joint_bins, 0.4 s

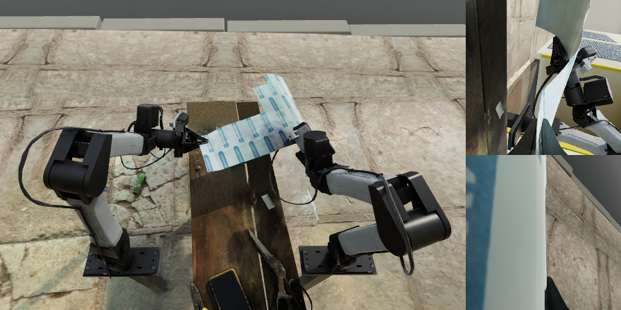R joints 18 79 25 20 28 -32, 354 -277 96, 84 -22 -49, 19 -73 66, 2. L joints -11 103 50 11 70 -58, 333 82 131, 6 -97 -22, 16 -21 96, 3. Camera -180 -7 873, 53 0 -85, -1 -100 0

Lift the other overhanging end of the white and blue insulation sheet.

116 155 145 151 75 87 0 117 67 62 183 92 68 0
